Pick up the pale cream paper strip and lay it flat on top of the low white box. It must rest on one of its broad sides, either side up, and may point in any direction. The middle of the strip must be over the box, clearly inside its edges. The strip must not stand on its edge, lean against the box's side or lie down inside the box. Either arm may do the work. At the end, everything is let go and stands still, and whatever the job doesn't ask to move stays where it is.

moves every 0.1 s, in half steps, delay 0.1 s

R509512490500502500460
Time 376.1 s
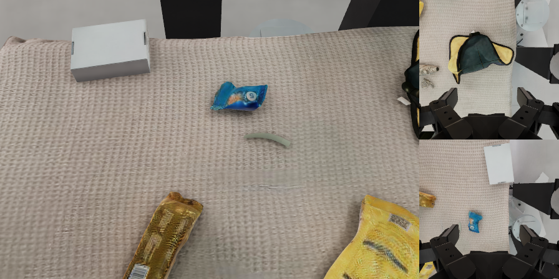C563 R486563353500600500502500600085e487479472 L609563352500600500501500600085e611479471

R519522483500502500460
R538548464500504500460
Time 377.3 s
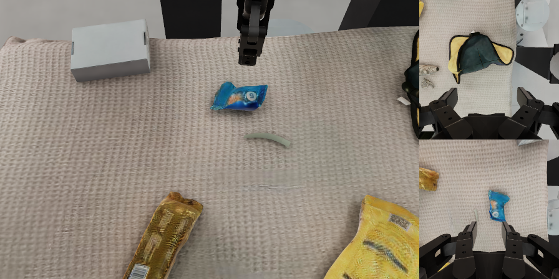C563 R510597330500600499511501599036e491471429 L609563352500600500501500600085e611479471

R558634435504510500500
R543618450504508500500
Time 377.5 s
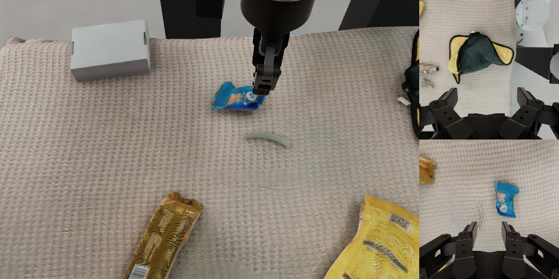C563 R515606326500600499514501599036e492473417 L609563352500600500501500600085e611479471

R532602460502508500500
R522576471
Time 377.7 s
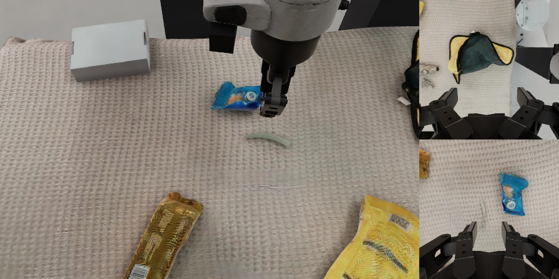C563 R518614323501600500516500599036e492476408 L609563352500600500501500600085e611479471

R513556479
R507534484
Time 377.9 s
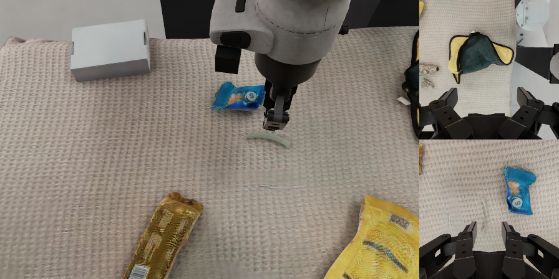C563 R519620321501600501517499599036e493478402 L609563352500600500501500600085e611479471

R503518488
R503510490
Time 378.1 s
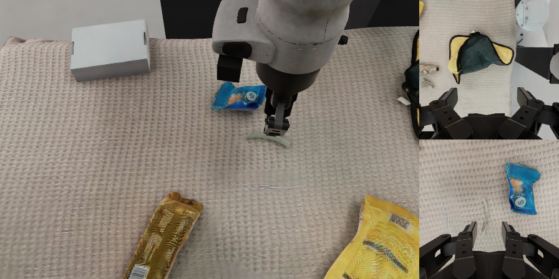C563 R520622321501600501517499598036e493479400 L609563352500600500501500600085e611479471

R500508492
R500508494
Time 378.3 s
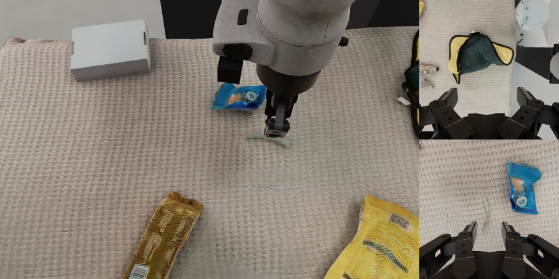C563 R520622320501600501517499598036e493479399 L609563352500600500501500600085e611479471

R500510496
R500510496
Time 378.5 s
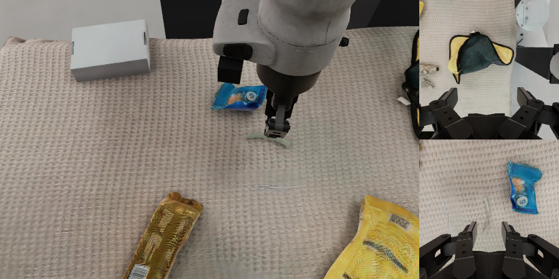C563 R520622320501600501518499598036e493479399 L609563352500600500501500600085e611479471

R500508496
R500506496
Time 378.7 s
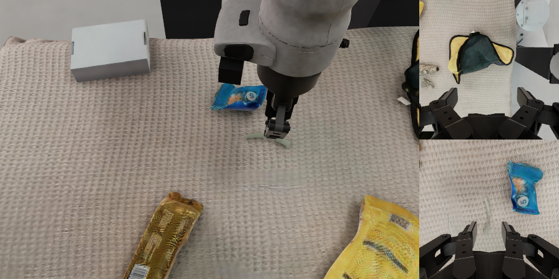C563 R520623320500600500518500598036e493480399 L609563352500600500501500600085e611479471

hold
hold
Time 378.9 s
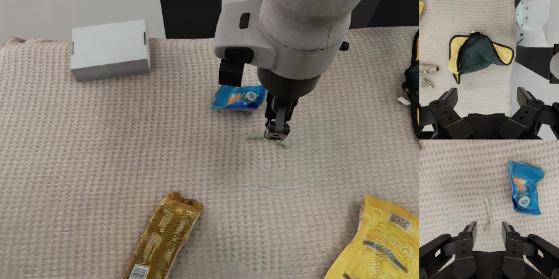C563 R520623320500600500518500598036e493480398 L609563352500600500501500600085e611479471

hold
hold
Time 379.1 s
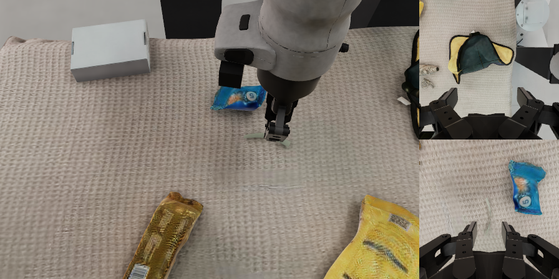C563 R520623320500600500518500598036e493480398 L609563352500600500501500600085e611479471

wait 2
R500512504
R500528504
R500542504500502500500
R500552506
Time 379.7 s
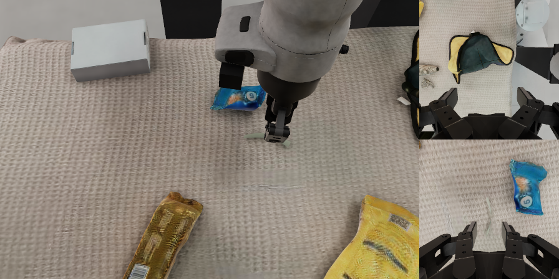C563 R520625319500600500518500598036e493481397 L609563352500600500501500600085e611479471

R500550506
R500544504
